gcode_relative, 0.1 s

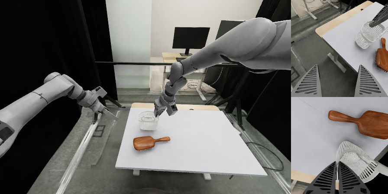R 640 -51 108, 24 22 -95, -47 88 9, 6. L 621 250 135, 30 -44 -85, -74 -66 8, 119. Base. Camera 49 26 685, 82 0 -58, 0 -100 0

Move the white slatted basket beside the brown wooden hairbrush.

T1 G91 G1 X-0.2 Y0.4 Z-10.0 A0.0 B0.2 C0.4 S0.0
T2 G91 G1 X0.0 Y0.0 Z0.0 A0.0 B0.0 C0.0 S119.0
